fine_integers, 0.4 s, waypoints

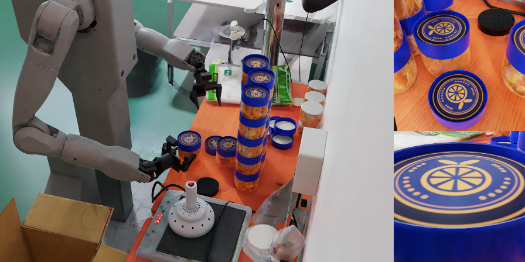R 380 -65 54, 48 87 -13, 87 -49 -1, 88. L 422 126 159, 45 -78 -44, -87 -49 -2, 89. Camera 819 -1474 1377, -21 74 -64, 96 27 0
37950,-6491,5425,-16926,-9809,-14750,8767,42242,12631,15867,19744,-11795,12508,8949

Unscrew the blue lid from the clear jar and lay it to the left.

38301,-6369,3562,-16768,-9794,-14847,7028,42266,10220,14540,17950,-13864,11096,8951
